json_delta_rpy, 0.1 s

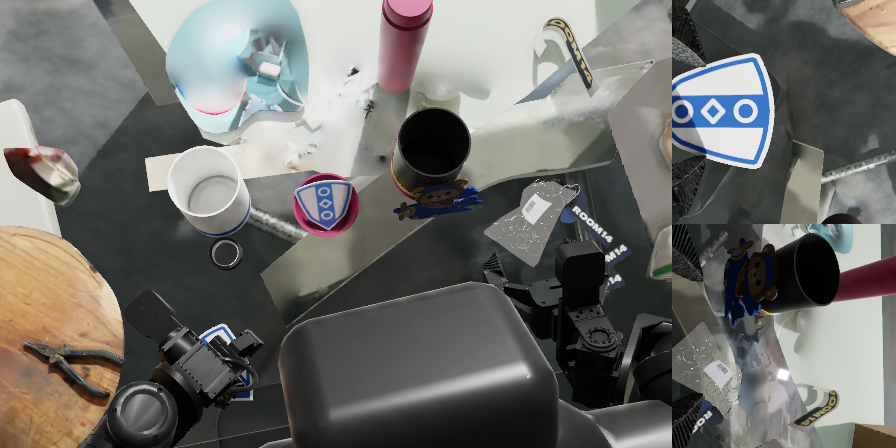R 252 -255 147, 72 0 -69, -1 -100 0, 94. L 157 193 26, 0 0 -100, 58 -81 0, 79. Camera 94 40 1275, 20 -4 -98, -18 -98 0

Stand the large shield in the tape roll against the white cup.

{"left": {"position": {"x": 14.5, "y": -4.2, "z": 11.2}, "rotation": {"roll": 0.8, "pitch": -3.3, "yaw": -1.7}, "grip": 0.66}}
